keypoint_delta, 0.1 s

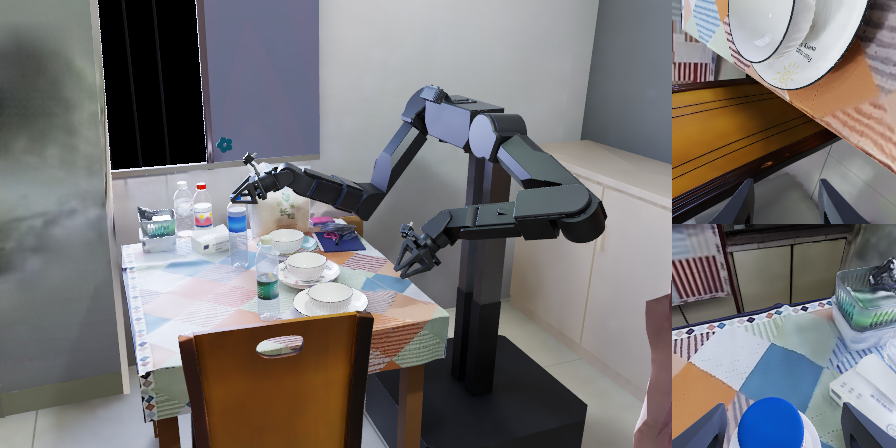R -302 572 1809, -92 40 -7, -7 0 100, 61. L 166 659 1460, -73 63 -28, 50 76 41, 33. Camera 796, 0 34 94, 100 0 0

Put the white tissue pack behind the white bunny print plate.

R515492501502502494501502503 L500499502502503502497497498
